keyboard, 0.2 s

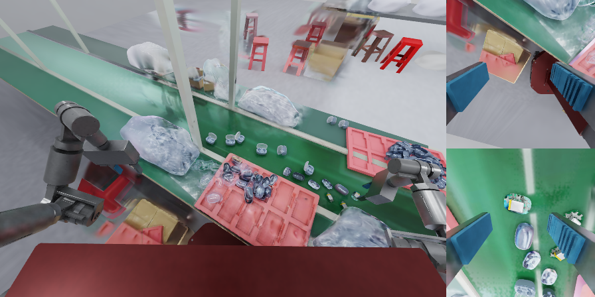R 676 729 257, 12 99 12, -65 17 -75, 65. L -384 548 288, 0 100 -3, 100 0 0, 74. Base. Camera 814, -1 81 59, 100 1 0

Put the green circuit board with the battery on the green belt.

R> a14 r31 s15
